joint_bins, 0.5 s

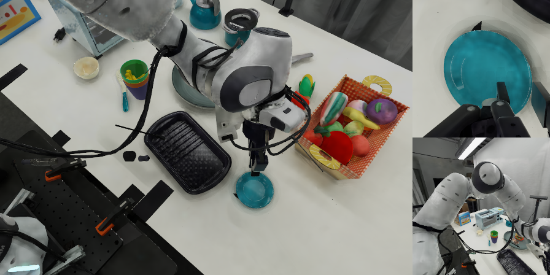R joints 3 41 -28 -110 -5 136 32, 496 -294 44, -31 -28 -91, 68 60 -42, 26. Camera 233 -360 691, 35 30 -89, 64 -77 -1

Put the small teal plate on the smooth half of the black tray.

126 133 130 130 129 131 129 77
